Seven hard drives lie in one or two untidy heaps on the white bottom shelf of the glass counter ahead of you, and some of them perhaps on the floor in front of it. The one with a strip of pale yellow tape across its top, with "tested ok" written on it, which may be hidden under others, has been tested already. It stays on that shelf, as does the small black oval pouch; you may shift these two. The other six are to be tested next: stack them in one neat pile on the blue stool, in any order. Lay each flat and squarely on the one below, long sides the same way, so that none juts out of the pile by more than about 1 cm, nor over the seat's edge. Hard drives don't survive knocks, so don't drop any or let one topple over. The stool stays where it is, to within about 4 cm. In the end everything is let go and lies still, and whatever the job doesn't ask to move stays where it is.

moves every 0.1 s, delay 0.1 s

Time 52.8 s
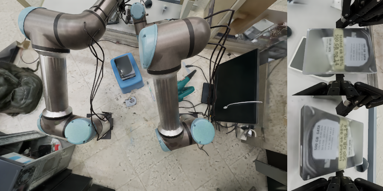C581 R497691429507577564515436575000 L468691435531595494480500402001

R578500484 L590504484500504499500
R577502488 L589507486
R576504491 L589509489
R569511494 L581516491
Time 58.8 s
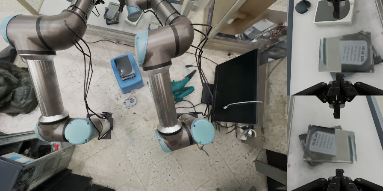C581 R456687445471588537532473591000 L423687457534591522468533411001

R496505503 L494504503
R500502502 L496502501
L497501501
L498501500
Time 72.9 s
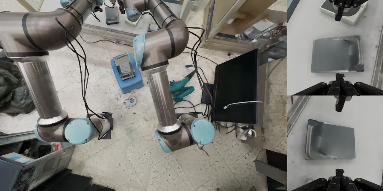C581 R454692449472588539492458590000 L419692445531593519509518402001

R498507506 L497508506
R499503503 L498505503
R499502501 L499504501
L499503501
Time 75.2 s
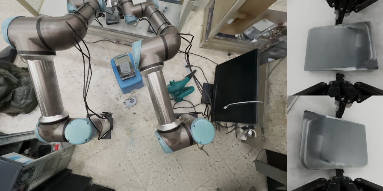C581 R450707451472588539492458590000 L418707448531593519509517402001

R496501500 L506501501
R496501500 L505501501
R496501500 L505500501
R496501500 L505500501
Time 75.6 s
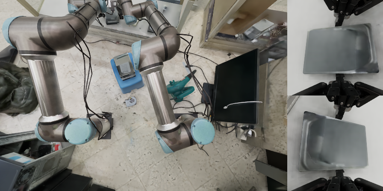C581 R449707451472588539492458590000 L419708448531593519509517402001

R495501500 L506499501
R494501500 L507499501
R493500499 L508499501
R493500499 L509499501
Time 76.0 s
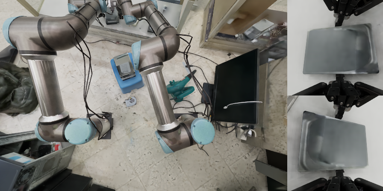C581 R449707451473588539492458590000 L419708448531593519509517402001

R493498498 L509497501
R493496498 L509495500
R493492498 L509491500
R493488498 L509487500
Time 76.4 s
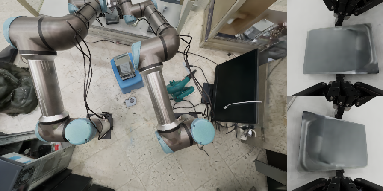C581 R449707452473588539492458590000 L419708448530593519509517402001

R492488498 L508488501
R492488498 L508489501
R492490498 L508492501
R492491498 L508494501
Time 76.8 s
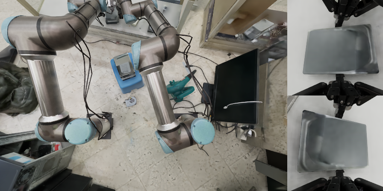C581 R449706451473588538492458591000 L419706448530593519509517402001

R492492498 L508495501
R492493498 L508495501
R492494498 L508496501
R492494499 L508496501
R492494499 L508496501
R492494499 L508496501
R492494499 L508496501
R492494498 L508496501
R492495498 L508496501
R492495498 L508496501
R492495498 L508496501
R492495498 L508496501
R493490495 L509491498
R494485493 L510486495
R496479485 L512480487501500499500
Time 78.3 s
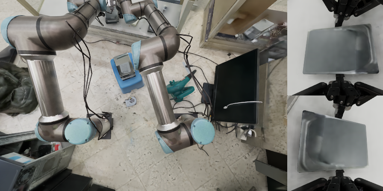C581 R449705451473588538492458591000 L419705448530593519509517402001

R498474478500498501500 L514476480
R501471468500497501500 L516473469501499499500
R504469459500497501500 L518471460
R507468448501496501500 L521469449500498500500
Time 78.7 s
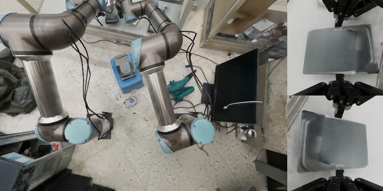C581 R450701447473589538492459591000 L420701443530593519510517402001

R509467439501495501500 L524469439500497500500
R512467432501495501500 L526468431501497500500
R513466427501494501500 L527468426501496499500
R514466424500494502500 L527468423501496499500
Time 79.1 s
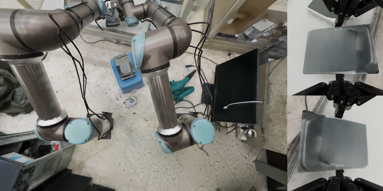C581 R454694434473589537489458590000 L424694430529593520513517402001

R514466423500493502500 L527468422501495499500
R515467423500493502500 L528468421501495499500
R515467423500493501500 L528468421501495499500
R515468423501493501500 L528468420501495499500
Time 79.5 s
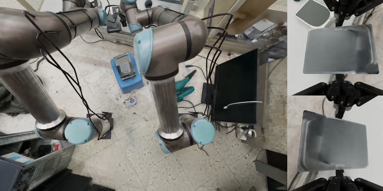C581 R458687416471589536485459590000 L429688411529593521517517403001

R515468423501493501500 L527468420501495499500
R515468423501493501500 L527468420501495499500
R515468423500493502500 L527468421501495499500
R515468424500493502500 L527468421501495499500
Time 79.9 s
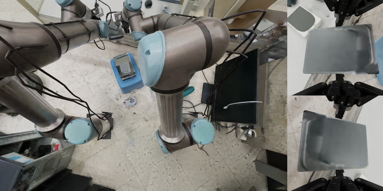C581 R463680398469588535481458589000 L434681391528593523522517404001

R515468424500492502500 L527468421501494500500
R515469424500492501500 L526468421501494500500
R515469423500493501500 L526468421501494500500
R515469423500493501500 L526469421501495499500
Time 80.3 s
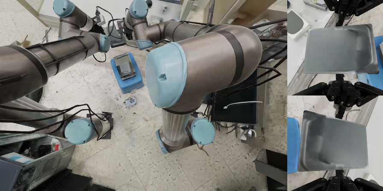C581 R468673380467588533476458588000 L439674372526594524527517405001

R516469423500493501500 L526469421501495499500
R516469423500494502500 L526469421501496499500
R516470422500494502500 L525469421501496499500
R516474421500494502500 L525473421501496499500
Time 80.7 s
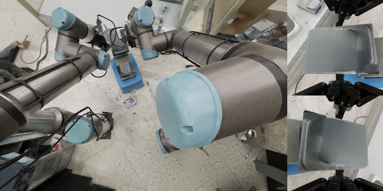C581 R473666362466588532472458586000 L444667352525594525531517406001

R516478421500494501500 L525477420501496499500
R514494429500495501500 L522494429501497499500
R512509437500496501500 L520509438501497499500
R507524455500497501500 L515523457
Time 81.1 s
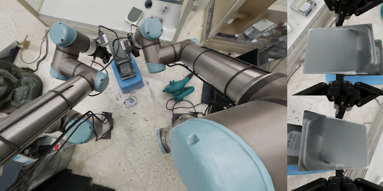C581 R477661344464588530468458585000 L449662333524594526534517408001

R503533470 L511532473
R500534482 L507532486
R498532490 L505530493
R496526494 L504524497
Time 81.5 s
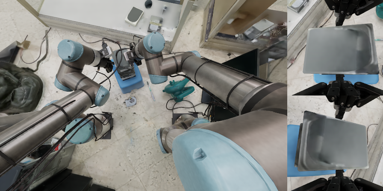C581 R479668336464588530467458585000 L451669325523594526536517408001

R496520496 L504517500
R496514497 L504512501
R496510498 L504508501
R496507498 L504505501
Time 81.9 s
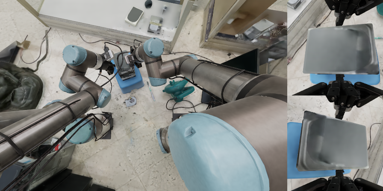C581 R479674335464588530467458585000 L451675324523594526536517408001

R496505498 L504503502
R496503498 L504501502
R496502498 L504499502
R496501498 L504498502
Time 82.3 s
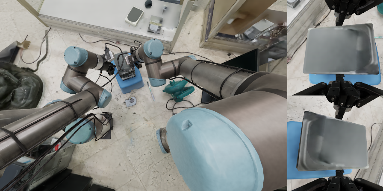C581 R479675335464588530467458585000 L451676324523594526536517408001

R496500498 L504497502
R496500498 L504497501
R496500498 L504497501
R496500498 L504497501
R496500498 L504497501
R496500498 L504497501
R496500498 L504497501
R496500498 L504497502
R496500498 L504497502
R496500498 L504497502
R496500498 L504498502
R496501498 L504499501
R498501498 L502499501
R500501499 L500498500
R502501500 L498499499
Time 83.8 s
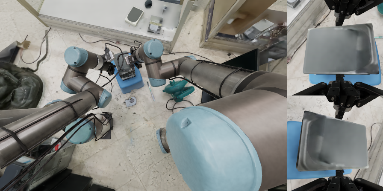C581 R479675335464588530467458584000 L451676324523593527536517408001

R504501501 L496498498
R507500502 L494499497
R509500504 L491499497
R507492503 L493492497
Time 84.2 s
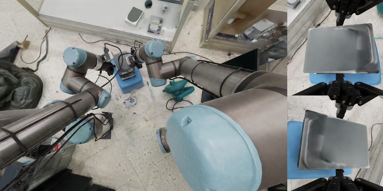C581 R480676335463588529467458584000 L450676324524593527536517408001

R505484503 L495485498
R503472507 L498473504
R503463513 L500463510
R506466529500504500500 L501467530501504500500
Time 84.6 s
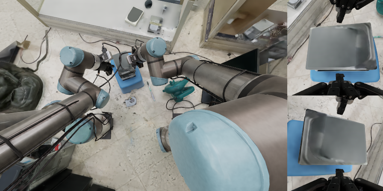C581 R481673336463588529467458585000 L449673324524593527536517408001

R509472543499507499500 L501473548502507500500
R513486554498515498500 L501486567505515501500
R516498560497522497500 L500498581506521501500
R517507558496527497500 L500506587508526502500
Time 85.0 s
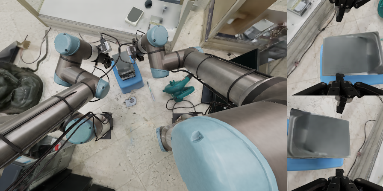C581 R483666344465589531471459587000 L449667333525593527530519407001

R517512554495531497500 L500511590509530501500
R515514550494533497500 L501514589510531501500
R512515546494534497500 L503515588510532500500
R509515544494534497500 L505515587511533500500
